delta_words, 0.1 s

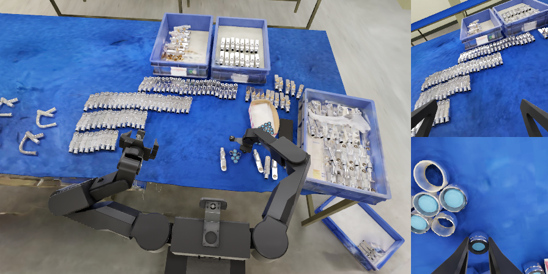R 248 1202 634, -1 100 1, 32 -1 95, 23. L -248 792 476, 7 36 93, 94 30 -18, 99. Camera 1220, 1 86 52, 100 -1 0

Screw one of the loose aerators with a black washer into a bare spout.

R up 14 tipaway 0 close 7 L close 1
